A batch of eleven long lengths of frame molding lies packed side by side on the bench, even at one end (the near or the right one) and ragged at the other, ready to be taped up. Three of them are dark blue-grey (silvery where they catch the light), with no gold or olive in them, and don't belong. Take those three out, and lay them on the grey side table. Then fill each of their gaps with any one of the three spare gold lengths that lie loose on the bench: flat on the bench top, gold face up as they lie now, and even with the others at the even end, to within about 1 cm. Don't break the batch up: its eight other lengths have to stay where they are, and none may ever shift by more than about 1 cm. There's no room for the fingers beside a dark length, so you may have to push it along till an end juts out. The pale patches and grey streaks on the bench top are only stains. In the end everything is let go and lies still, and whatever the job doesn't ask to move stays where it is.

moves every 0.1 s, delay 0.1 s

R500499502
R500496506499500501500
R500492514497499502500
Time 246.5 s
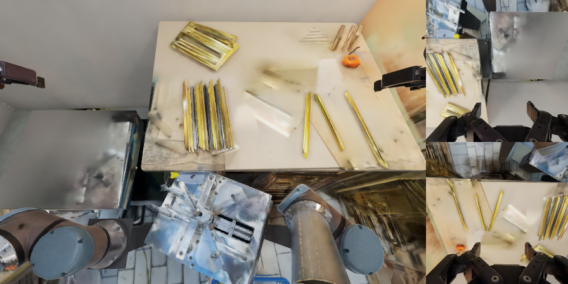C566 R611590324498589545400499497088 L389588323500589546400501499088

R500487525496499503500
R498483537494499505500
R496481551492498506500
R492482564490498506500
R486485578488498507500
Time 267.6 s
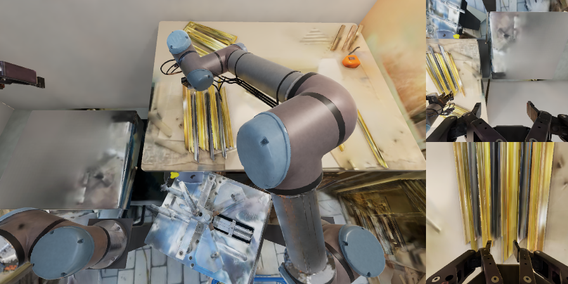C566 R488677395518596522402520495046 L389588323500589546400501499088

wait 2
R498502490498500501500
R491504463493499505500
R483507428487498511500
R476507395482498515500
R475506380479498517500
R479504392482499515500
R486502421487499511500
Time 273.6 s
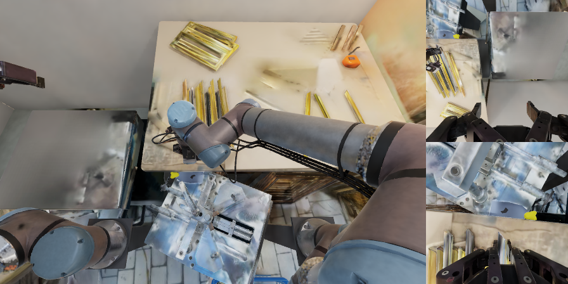C566 R479678311500600500400500491020 L389588323500589546400501499088

R470455488
R477466491
R484477493
R491486496
R495492498
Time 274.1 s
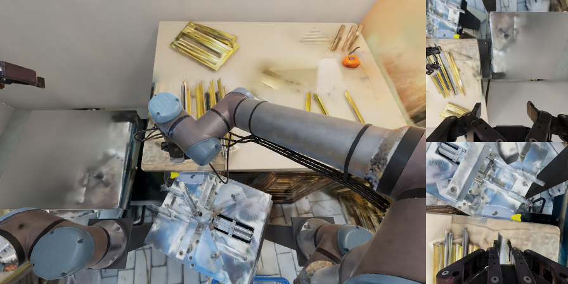C566 R472668308500600500400500491020 L389588323500589546400501499088

R497495499
R498497500
R499498500
hold
hold
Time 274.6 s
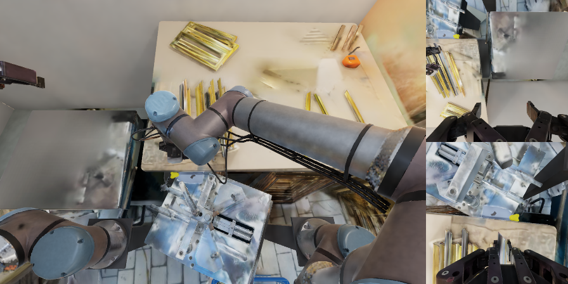C566 R472667308500600500400500491020 L389588323500589546400501499088

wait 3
R496501500500498500490
R485502501500493500490
R467504501500485500490
R445509500500476500490
R424514497499466500490
R404519492500457500490
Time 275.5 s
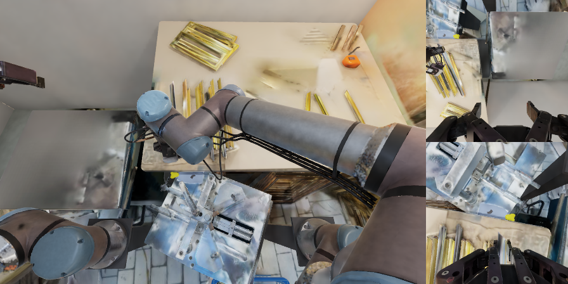C566 R463667308499600501403500477020 L389588323500589546400501499088

R389526484500450499490
R378533473500444499490
R405529476500456499490
R403534467500454499490
R403540458500452499490
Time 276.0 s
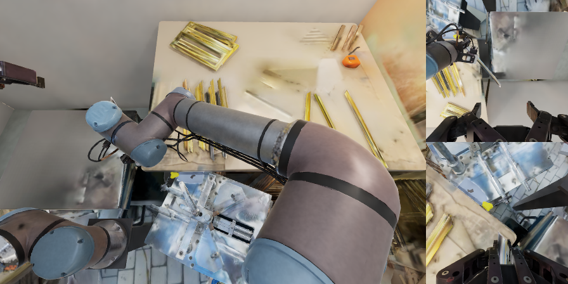C566 R431674303500600500426500433020 L389588323500589546400501499088

R398546447500448499490
R399551438500446499490
R424541449500459500490
R433541448500462500490
R443539450500466500490
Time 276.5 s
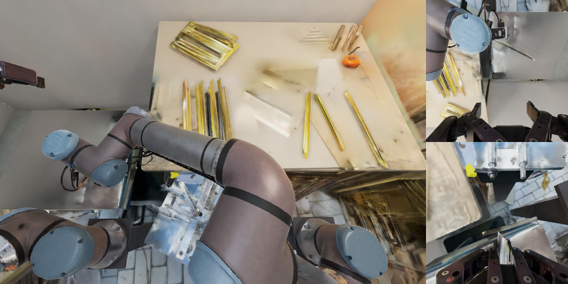C566 R402686289500600500467500406020 L389588323500589546400501499088

R451537453499469499490
R462531461499475499490
R475522473500483499490
R486515483500490499490
R493509491500495499490
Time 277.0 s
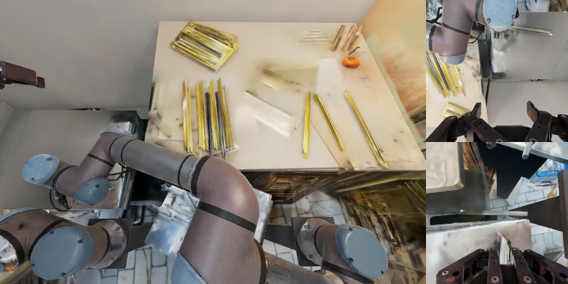C566 R390695277500600500493500400020 L389588323500589546400501499088

R498506496
R500505498
R500504499
R501504499
R501503500
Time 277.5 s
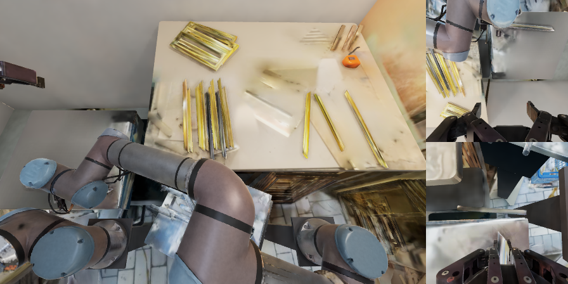C566 R389696276500600500495500400020 L389588323500589546400501499088

hold
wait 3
R500505500
R500511500
R499513500
R500511500500500501520
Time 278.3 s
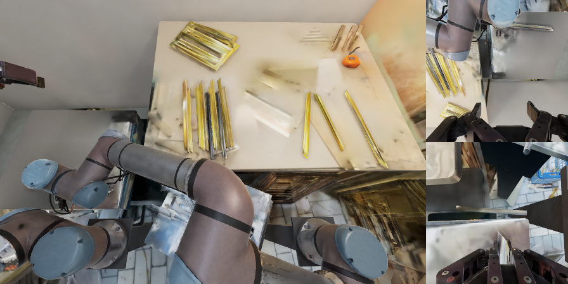C566 R390698276501600500495500400020 L389588323500589546400501499088

R500507500500500501520
R500504500500500500520
R500502500500500500520
R499500500500500500513
hold
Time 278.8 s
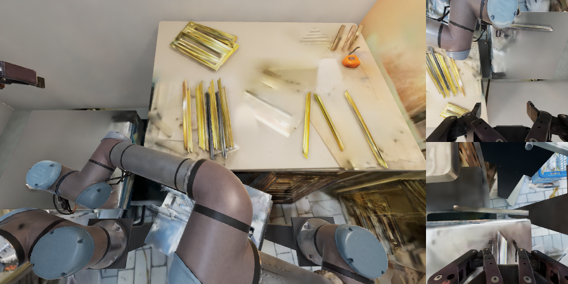C566 R390700276500600500495500400040 L389588323500589546400501499088

hold
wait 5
R500490500
R500480500
R504470503500500500506
R506461506500500501506
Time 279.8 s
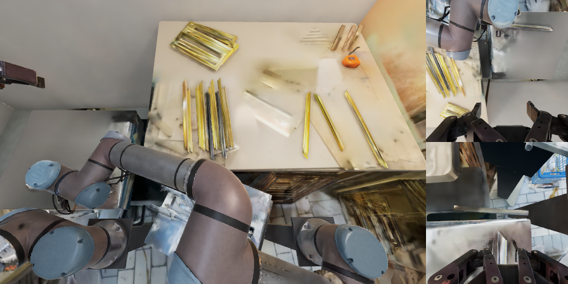C566 R390698276501600500495500400039 L389588323500589546400501499088

R514453513500500501506
R521450520500500501506
R519461517
R514471513
R509482508
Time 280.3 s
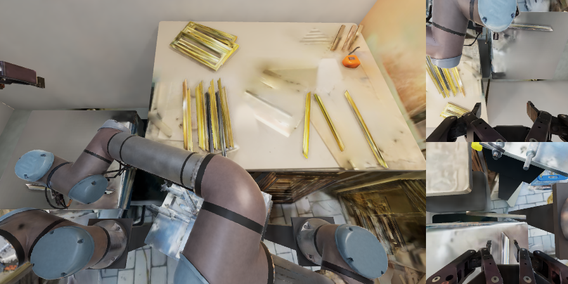C566 R394686280500600500495500400045 L389588323500589546400501499088

R505490505
R502494503
R501495502
R500496501
R500498500
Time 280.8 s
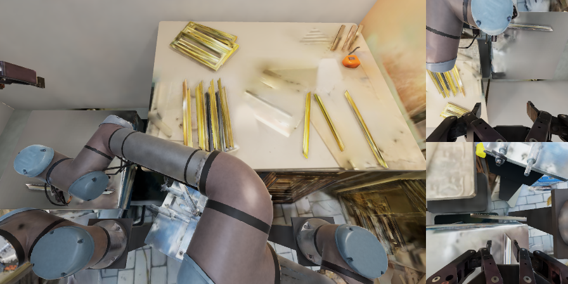C566 R395683281500600500495500400045 L389588323500589546400501499088

hold
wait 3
R502500503500501500500
R511499512500506500500
R524498526500512500500
R541496542500520500500
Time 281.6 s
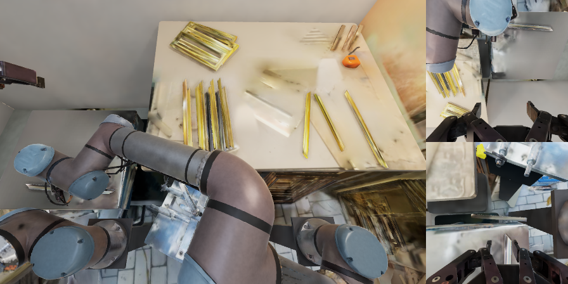C566 R397683282500600500493500400045 L389588323500589546400501499088

R559494556500528500500
R578494567500536500500
R596494572500542500500
R613495572500548500500
R592497554500538500500
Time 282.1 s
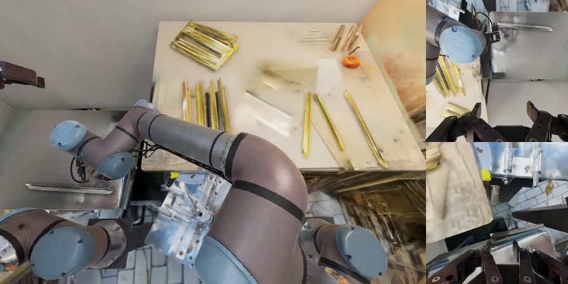C566 R418681301500600500459500409045 L389588323500589546400501499088

R602498549500540500500
R612500542500542500500
R626502537500547500500
R602502526500538500500
R607504518500540500500
